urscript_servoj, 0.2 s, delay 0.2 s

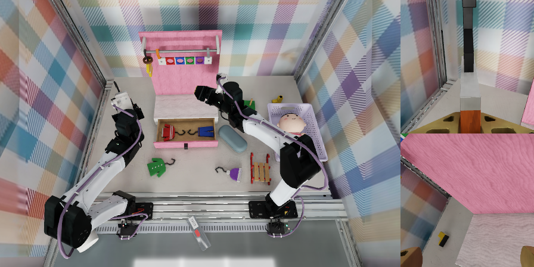R joints 32 95 70 11 -9 38, 437 -14 275, 74 62 -25, 37 -69 -63, 64. L joints -21 60 42 12 -45 -4, 353 294 311, 91 40 -8, 40 -91 1, 10. Camera -161 1 954, 50 0 -87, -1 -100 -1
servoj([0.5515, 1.6640, 1.2260, 0.1933, -0.1568, 0.6623]) # right
rq_move(78) # right
servoj([-0.3720, 1.0494, 0.7357, 0.2158, -0.7919, -0.0667]) # left
rq_move(229) # left

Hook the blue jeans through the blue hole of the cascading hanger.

servoj([0.4963, 1.6481, 1.2823, -0.0836, -0.3876, 0.2403]) # right
rq_move(76) # right
rq_move(255) # left
